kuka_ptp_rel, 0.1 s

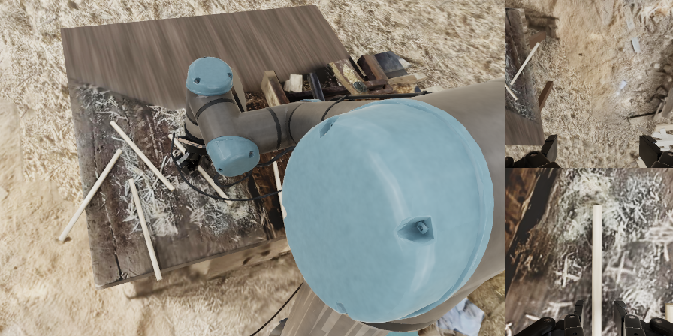R joints 90 -75 126 -141 -90 -21, 459 -171 18, 0 -1 -100, -35 94 0, 37. L joints 72 -126 111 -103 -82 -16, 374 354 440, 49 -2 -87, 0 100 -2, 87. Camera 74 4 763, 40 -34 -85, -37 -91 19

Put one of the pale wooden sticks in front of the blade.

R: PTP_REL {A1 -0.04, A2 0.07, A3 -0.04, A4 -0.03, A5 0.00, A6 -0.05}
R: GRIP(0.0)
